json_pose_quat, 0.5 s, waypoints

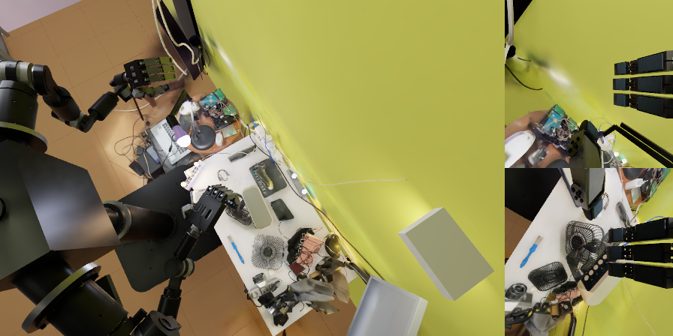R 331 -155 227, 21 -24 -95, -96 15 -25, 40, tips -110 -65 131, -108 -110 130, -83 -129 131, -61 -148 125. L 417 444 295, 78 2 -63, 63 0 78, 65, tips -112 58 136, -123 130 137, -98 150 137, -75 170 130. Camera 393 -329 1278, 13 22 -97, 85 -52 0
{"right": {"position": [0.331, -0.155, 0.227], "rotation": [0.004, -0.633, 0.757, -0.163], "gripper": 0.040, "thumb": [-0.110, -0.065, 0.131], "index": [-0.108, -0.110, 0.130], "middle": [-0.083, -0.129, 0.131], "ring": [-0.061, -0.148, 0.125]}, "left": {"position": [0.417, 0.444, 0.295], "rotation": [0.297, 0.637, 0.640, 0.311], "gripper": 0.065, "thumb": [-0.112, 0.058, 0.136], "index": [-0.123, 0.130, 0.137], "middle": [-0.098, 0.150, 0.137], "ring": [-0.075, 0.170, 0.130]}}

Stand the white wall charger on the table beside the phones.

{"right": {"position": [0.333, -0.159, 0.229], "rotation": [0.006, -0.633, 0.758, -0.158], "gripper": 0.039, "middle": [-0.083, -0.128, 0.131]}, "left": {"rotation": [0.296, 0.637, 0.640, 0.311], "gripper": 0.064, "thumb": [-0.111, 0.058, 0.136], "index": [-0.123, 0.131, 0.137], "middle": [-0.099, 0.151, 0.137], "ring": [-0.075, 0.171, 0.130]}}
